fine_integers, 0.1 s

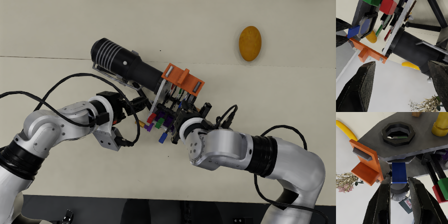R 323 -15 191, 68 22 -70, -71 41 -57, 16. L 333 95 211, 48 -51 -71, 25 86 -45, 59. Camera 144 13 840, 25 1 -97, 3 -100 0
32329,-1469,19146,-13601,19298,-2997,1643,33268,9514,21051,1527,24839,-6942,5883

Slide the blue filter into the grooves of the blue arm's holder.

32735,-1668,18445,-13607,19237,-3021,0,33281,9540,21051,1529,24833,-6946,5964
